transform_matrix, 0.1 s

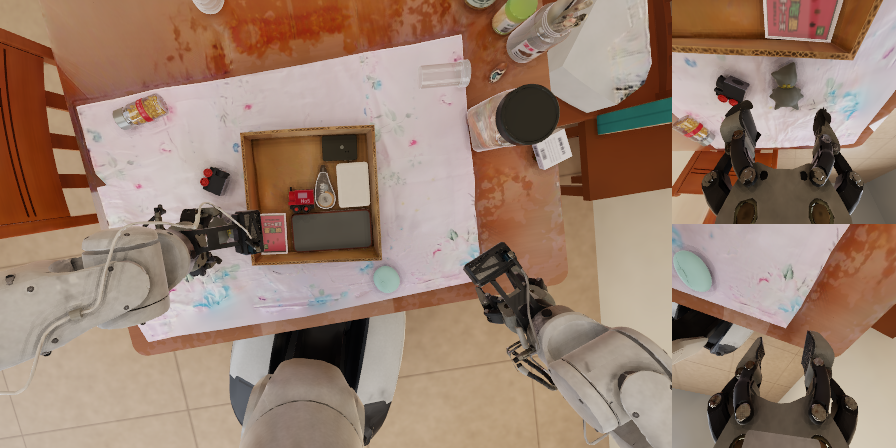R 316 -270 114, 12 12 -98, 71 -71 0, 54. L 301 252 86, 3 -3 -100, -96 -28 -2, 78. Camera 444 44 706, -13 -2 -99, 18 -98 0
right matrix: 0.695 0.708 0.124 0.316 0.698 -0.706 0.123 -0.270 0.175 0.001 -0.985 0.114; gripper: 0.054
left matrix: 0.281 -0.959 0.028 0.301 -0.959 -0.281 -0.028 0.252 0.035 -0.019 -0.999 0.086; gripper: 0.078

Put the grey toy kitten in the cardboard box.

right matrix: 0.696 0.708 0.124 0.316 0.697 -0.707 0.123 -0.270 0.174 0.001 -0.985 0.114; gripper: 0.053
left matrix: 0.280 -0.960 0.028 0.298 -0.959 -0.281 -0.029 0.258 0.036 -0.018 -0.999 0.086
